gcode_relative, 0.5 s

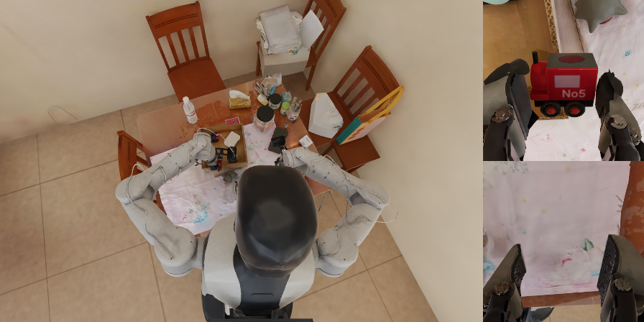R 425 -164 131, 26 7 -96, 29 -96 1, 65. L 408 172 127, 0 -19 -98, -100 -3 1, 52. Camera 35 58 1255, 33 -1 -94, 1 -100 1

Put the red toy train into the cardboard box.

T1 G91 G1 X0.0 Y0.0 Z0.0 A0.0 B0.0 C0.0 S66.2
T2 G91 G1 X68.0 Y-4.1 Z-18.1 A0.0 B0.3 C2.7 S11.0
